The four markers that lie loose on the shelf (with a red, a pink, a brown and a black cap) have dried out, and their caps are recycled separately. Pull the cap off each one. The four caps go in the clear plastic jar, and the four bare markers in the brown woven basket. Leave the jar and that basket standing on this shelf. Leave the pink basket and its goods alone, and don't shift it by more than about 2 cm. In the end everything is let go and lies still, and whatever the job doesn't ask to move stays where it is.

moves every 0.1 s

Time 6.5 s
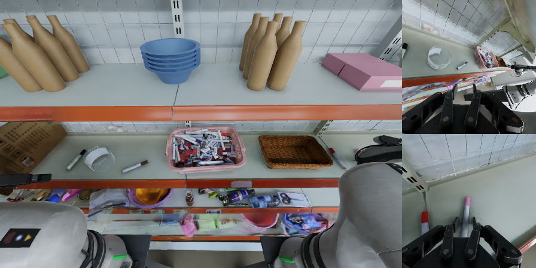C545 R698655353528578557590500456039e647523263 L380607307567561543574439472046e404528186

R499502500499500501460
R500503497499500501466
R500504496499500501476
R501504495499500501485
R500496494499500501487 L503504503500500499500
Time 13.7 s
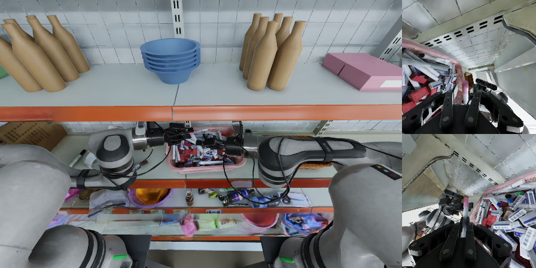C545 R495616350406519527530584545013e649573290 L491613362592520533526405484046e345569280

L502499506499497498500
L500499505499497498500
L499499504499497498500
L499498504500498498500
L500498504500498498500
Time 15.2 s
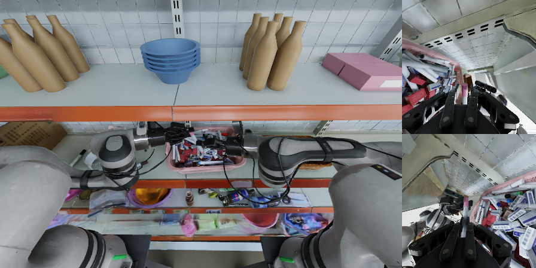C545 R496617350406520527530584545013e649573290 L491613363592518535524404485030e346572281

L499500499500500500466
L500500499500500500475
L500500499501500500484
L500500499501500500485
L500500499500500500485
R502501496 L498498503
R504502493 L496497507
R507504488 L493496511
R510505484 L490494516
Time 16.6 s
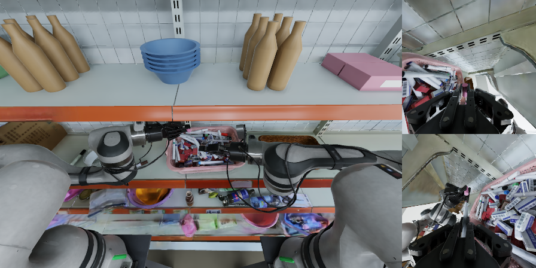C545 R499619344406520526530585543013e652573284 L487612369591518537526405484015e345571279

R504500496 L500496504498502500490
R508501501503500499490 L495499502499503501490
R513502506504500497490 L489502503500503503490
R524504514505502495490 L475508504502502506490
R533505520507502493490 L463514504504502510490
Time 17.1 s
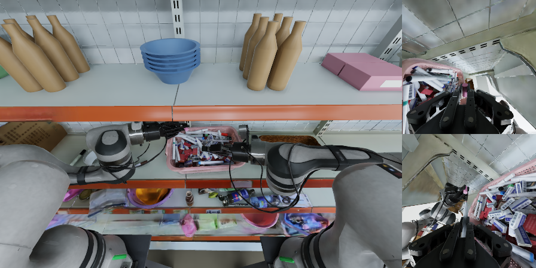C545 R502620345406521528532584544013e653571279 L483612371590518539527405482015e344570276

R545506526508503491490 L447521503507502515490
R555506530509504489490 L435526501508502519490
R564506530510505488490 L425530498510502522490
R569506527510506487490 L421533495510502524490
R571505523510506486490 L420533490510501525490
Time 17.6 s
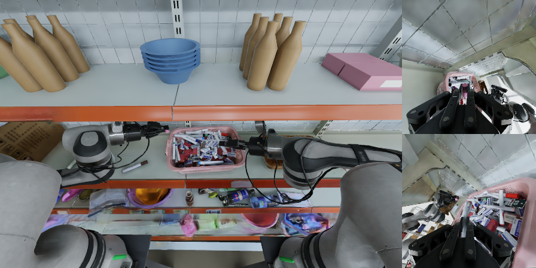C545 R523622355412530536545575548013e657563264 L458619375584529545545415471015e342562260

R572503520510506486490e503479440 L420532487510501526490
R573502516510506486490e499482439 L421529482509500526490
R574502515508507486490 L421527479509500526490
R575503513507508487490 L422523474508499527490
R576504511507507486490e489483446 L423519470508499528490
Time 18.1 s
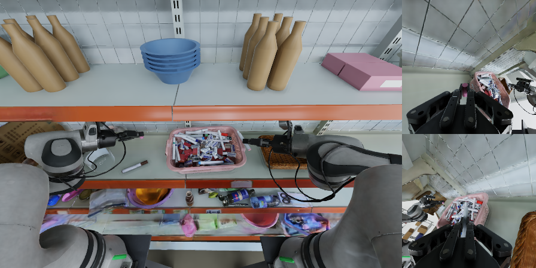C545 R551625359422540548562562549013e656556241 L426627373570543557569437463015e345551240

R576506506507507484490 L424514465507499529490
R577507504507507483490 L425510463505499530490
R575506500507507482490e482479455 L428505462503499531490
R573505497506506482490e480478458 L430501463501499532490
R565502496505505483490 L439501466498500531490
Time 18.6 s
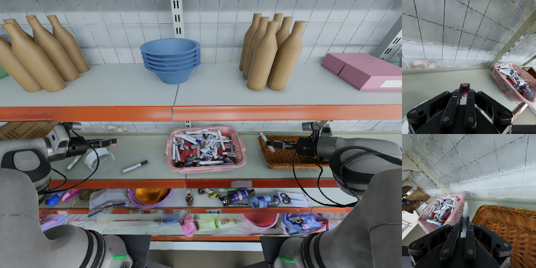C545 R579628359437551559577545544013e650549223 L396628364549556567587469462015e354538223

R559501496504505484490 L446503469496500529490
R548500497503503486490 L458505475494501525490
R540500498502502487490 L466506479494501521490
R529499500502500490490 L476506483494501517490e517460514
R523498502502500492490e495491496 L483505486494501513490
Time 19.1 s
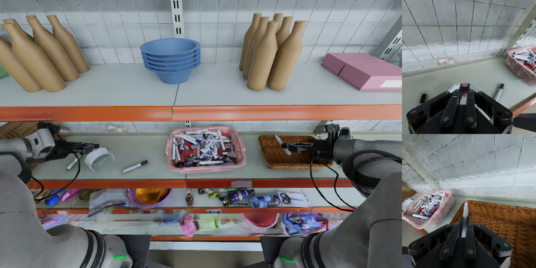C545 R594630356448558562585534540013e645542216 L380628357533567567592491463015e362525220

R515496503502499494490 L491504490495501509490
R510495504502499496490 L495503493496500505490
R507495505502499497490 L498502495496499503490
R506495506 L499502496496499502490
R505495506 L499501496496499502490
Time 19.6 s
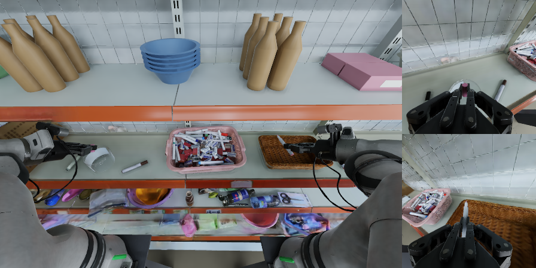C545 R596630356449559562586531540013e644541216 L379629356531569566592495462015e363522221

R505496505 L499501496496499502490
R503497503 L499501496497499502490
R501499502 L500502497497499502490
L501501498
hold
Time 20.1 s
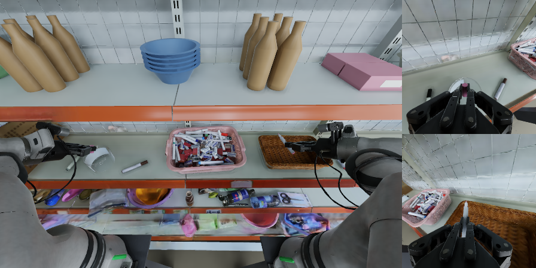C545 R597629357450560563586529541013e644541216 L378629355529572564593496463015e364519222

hold
L501500502
L501500503
L500500503
hold
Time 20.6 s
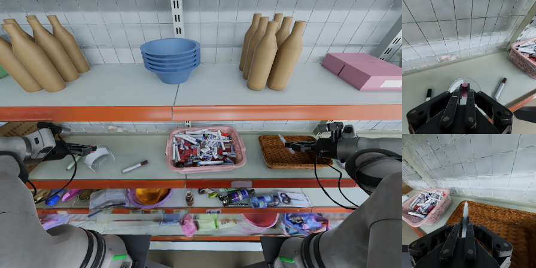C545 R597629357450560563586529541013e644541216 L379629355528572563593496463015e365518224

hold
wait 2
R501506502499500500490 L499506502500501500490
R502512503498499499490 L500512504
R505522504497498497490 L502520506499503501490
R507529506496497496490 L503525508498504503490
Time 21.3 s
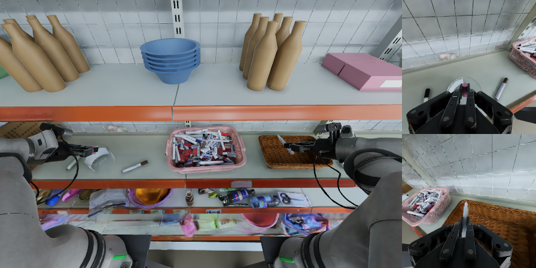C545 R598632358450561561586529542013e646541219 L379633356529572563593495463015e362519228

R509534506495496495490 L503528509497505504490
R511535507495496494490 L501530508496506506490
R512533506496497493490 L499528506496505506490
R512531505496497493490 L498526504496505506490
R512526504497498493490 L497522502496504506490
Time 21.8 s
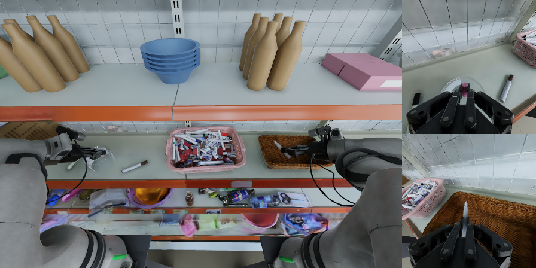C545 R599643360449566555585528545013e651542229 L382643359530575559591496458015e357519243

R512521504498499494490 L496519501497503505490
R511515503499499494490e503496516 L496514500497502504490
R510511503499500495490 L496510499498502504490
R509506502499501496490 L495506498498501503490
R507504501499502498490 L495504497
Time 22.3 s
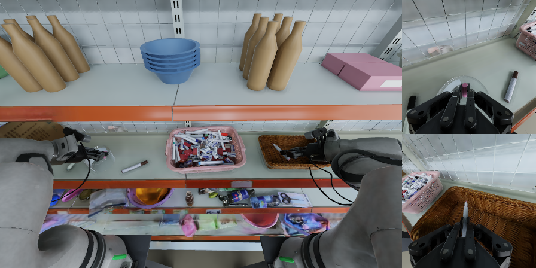C545 R601648361450569552584525547013e652542234 L382647361529577556590498456015e355519251

R506502501 L495502496
R505502500 L496501496
R505501500 L497501496
R505501500 L497501497
R504501501 L498501497
